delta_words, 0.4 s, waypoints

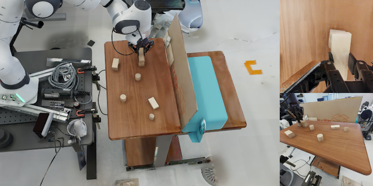R 5 1177 942, -1 100 1, 99 1 11, 29. Camera 1226, 0 86 51, 100 0 0

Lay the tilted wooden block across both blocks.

R left 2 down 1 near 5 tipnear 1 tipright 1 close 29
